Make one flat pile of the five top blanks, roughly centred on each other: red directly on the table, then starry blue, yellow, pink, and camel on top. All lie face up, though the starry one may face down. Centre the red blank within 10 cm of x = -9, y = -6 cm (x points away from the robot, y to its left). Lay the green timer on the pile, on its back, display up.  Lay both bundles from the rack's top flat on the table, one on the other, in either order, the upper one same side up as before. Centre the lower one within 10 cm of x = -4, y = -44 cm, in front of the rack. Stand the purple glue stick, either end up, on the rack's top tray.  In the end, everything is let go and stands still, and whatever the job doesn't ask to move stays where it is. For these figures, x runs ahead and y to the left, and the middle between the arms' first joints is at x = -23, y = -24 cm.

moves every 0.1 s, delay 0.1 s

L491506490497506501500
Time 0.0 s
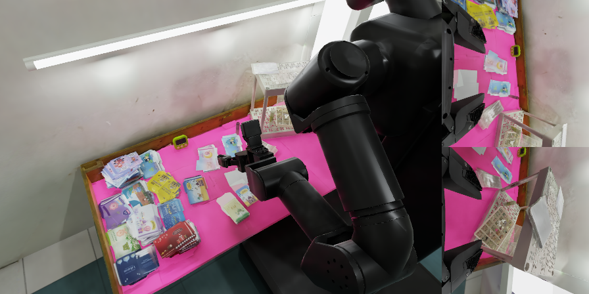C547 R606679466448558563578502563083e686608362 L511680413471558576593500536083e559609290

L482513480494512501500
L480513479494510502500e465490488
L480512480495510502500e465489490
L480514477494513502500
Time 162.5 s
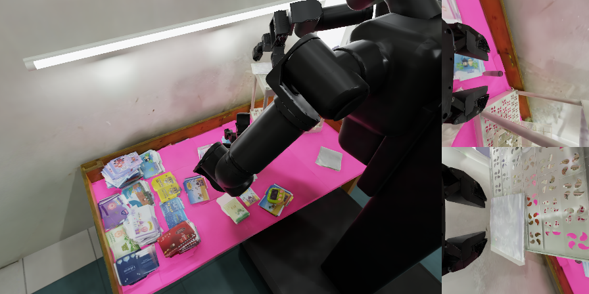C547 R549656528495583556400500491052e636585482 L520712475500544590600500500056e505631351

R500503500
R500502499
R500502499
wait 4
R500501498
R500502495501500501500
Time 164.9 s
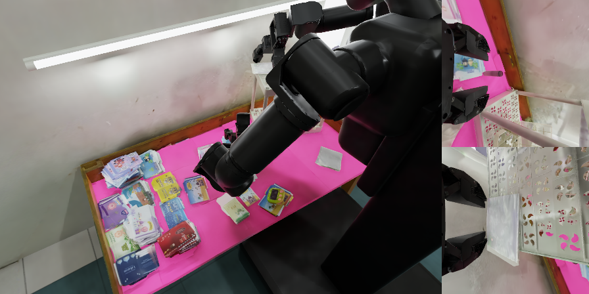C547 R549657527495583555400501491052e636585482 L520712475500544590600500500056e505631351

R496499503
R497499501
R497499501
R497499501
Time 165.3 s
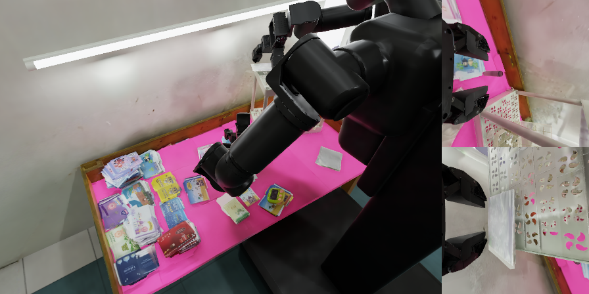C547 R549657528495583555400500491053e635585481 L520712475500544590600500500056e505631351

R497499501
R497499501
R498499500
R498498500
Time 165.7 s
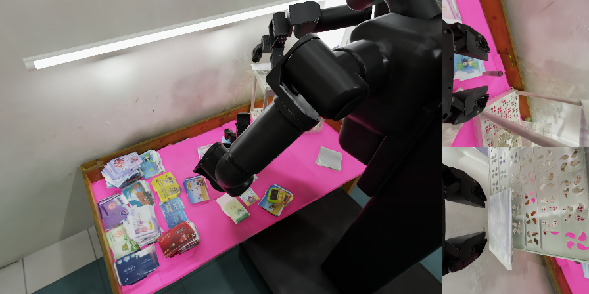C547 R549657528495583555400500491053e635585481 L520712475500544590600500500056e505631351

R499499500
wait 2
R499498500
R499497500
R499497497
R499497495
R500498494
R501499494
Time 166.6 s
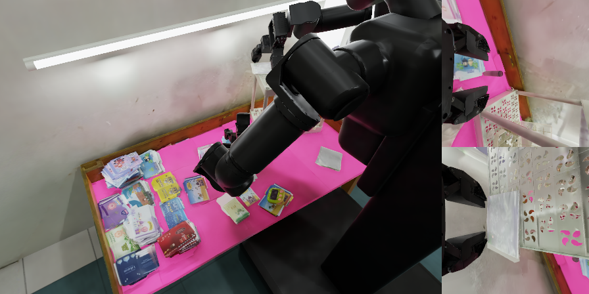C547 R548657526494583556400500490052e635585481 L520712475500544590600500500056e505631351

R502500496
R501501499
R501501500
hold
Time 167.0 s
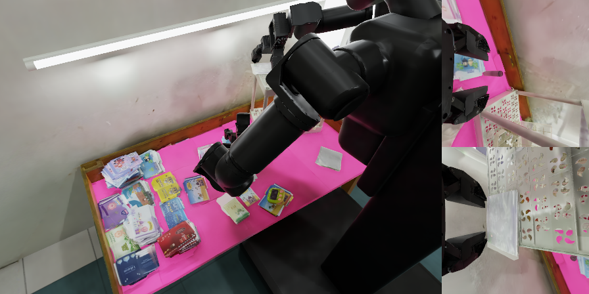C547 R548656525494583556400500490052e636585481 L520712475500544590600500500056e505631351

hold
R502501498
R502501495497500499500
R501501492495498499500
R501501491495496499500
R501501489494495499500
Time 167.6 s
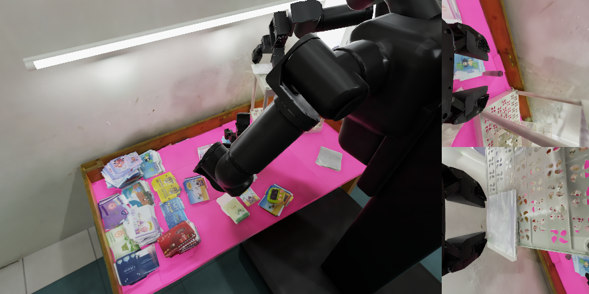C547 R548656523494585552401500488052e636585482 L520712475500544590600500500056e505631351

R500502487494494499500
R500502489495495499500
R500502490495496499500
R501502491495496499500
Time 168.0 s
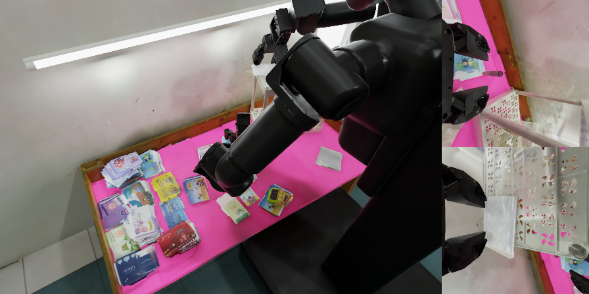C547 R548656519492589545402500481052e638583482 L520712475500544590600500500056e505631351

R501502492496496499500
R501502492496496499500
R501502494497498499500
R501502497
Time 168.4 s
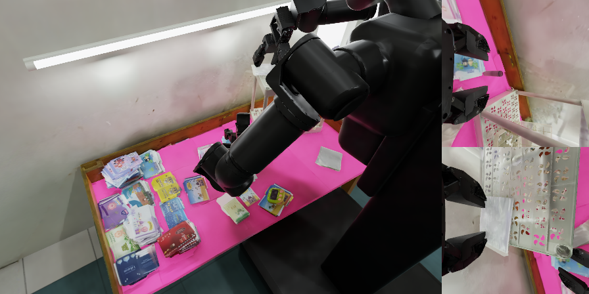C547 R548656517490591541403500477052e638582482 L520712475500544590600500500056e505631351

R501502498
R501502498
R501502498
R501502499
R501502499
R501502498
R501502498
R501499499
R501495499
R501495507503505500500
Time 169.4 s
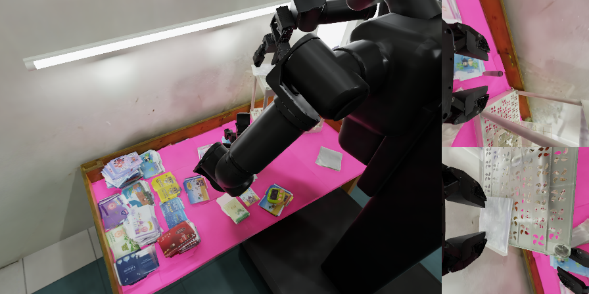C547 R549656516491591540403500477052e638582482 L520712475500544590600500500056e505631351

R500495516506510501500
R500498511505508501500
R501500510503505501500
R501501510502503500500
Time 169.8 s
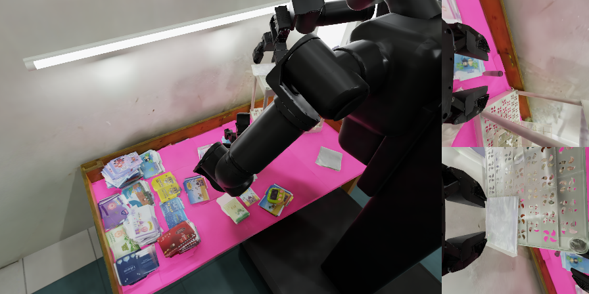C547 R549655521495589546401500488052e637583482 L520712475500544590600500500056e505631351

R500500510502502500500
R500500509502502501500
R500500508502502501500
R500502505
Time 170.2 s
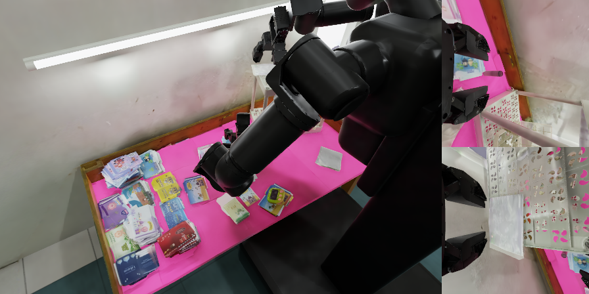C547 R549656524495588548400500491052e636583482 L520712475500544590600500500056e505631351

R500504502
R500504501
R500503501
hold
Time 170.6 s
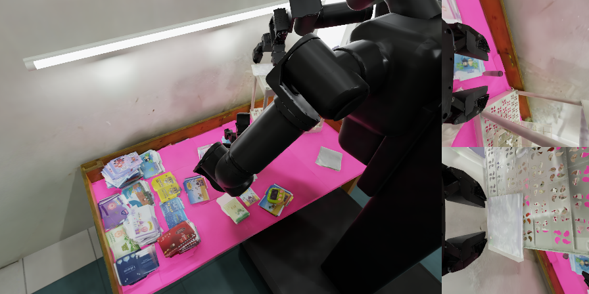C547 R549657524496587548400500491052e636584482 L520712475500544590600500500056e505631351

hold
R500499502
R500499502
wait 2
R500500499
R500500498
R501500495
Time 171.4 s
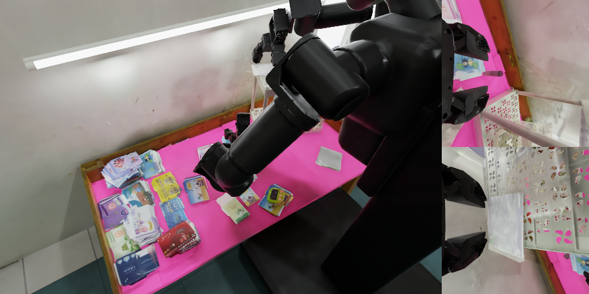C547 R549657525495587549400500491052e636584482 L520712475500544590600500500056e505631351

R502501493
R502501492
R502501491
R502501490
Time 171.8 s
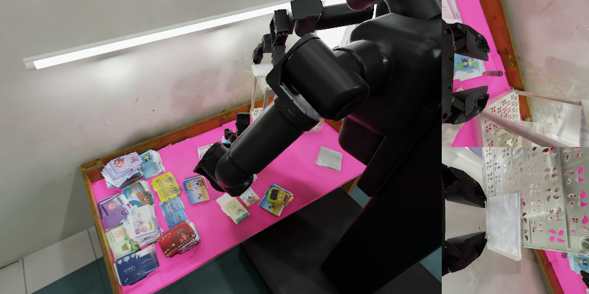C547 R549657522495587549400500491052e636584482 L520712475500544590600500500056e505631351

R502501490
R502501492
R502501492
R503501492
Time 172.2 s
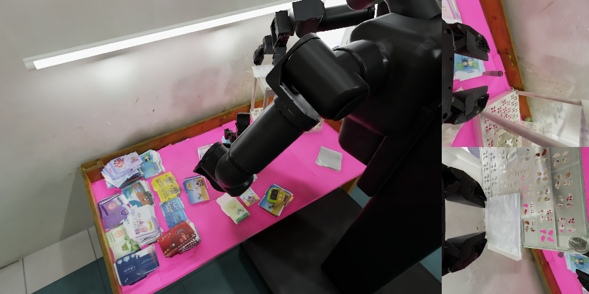C547 R550657519495587549400500491052e637585482 L520712475500544590600500500056e505631351

R502502492
R502502494
R501502496
R501501498
